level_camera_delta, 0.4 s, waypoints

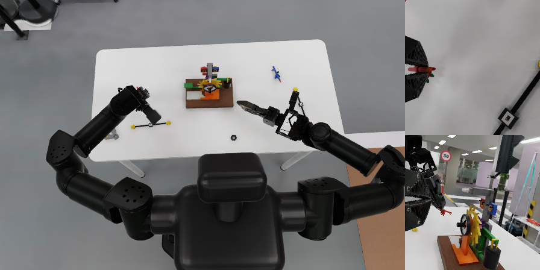R 142 1047 466, -86 15 48, 22 97 9, 0. L -288 1188 566, -8 89 45, -76 24 -61, 7. Camera 1250, -1 95 30, 100 1 0

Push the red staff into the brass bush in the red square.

L523474498507502486493
